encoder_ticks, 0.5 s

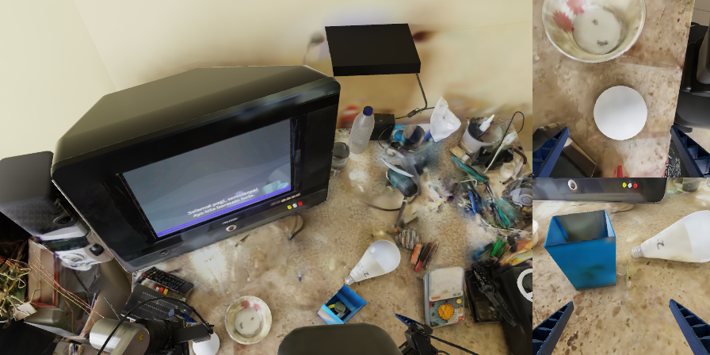R joints 36 -17 -16 -109 86 -50 3, 235 -261 96, 72 47 -52, 52 -85 -5, 101. L joints 4 60 -18 -111 -104 -60 -25, 234 249 76, 8 -46 -88, -98 -18 0, 101. Camera 59 56 1270, 49 -2 -87, -6 -100 -1
2460,1850,1869,812,3022,1484,2084,101,2097,2732,1843,782,867,1360,1762,101

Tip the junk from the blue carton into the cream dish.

2372,1841,1912,1020,2838,1383,1813,101,2097,2732,1843,782,867,1360,1762,101
